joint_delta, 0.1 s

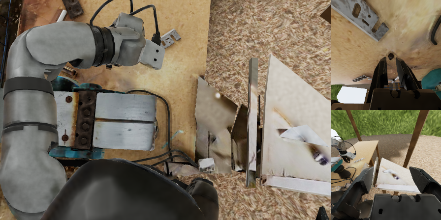R joints 16 -16 -72 -40 24 48 81, 167 -275 231, 88 40 -26, 40 -91 -4, 80. L joints -81 49 -104 13 -29 57 -45, 273 218 20, -8 23 -97, -97 -25 2, 20. Camera 108 10 761, 14 7 -99, 45 -89 0

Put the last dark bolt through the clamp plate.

L505496502505500500501501
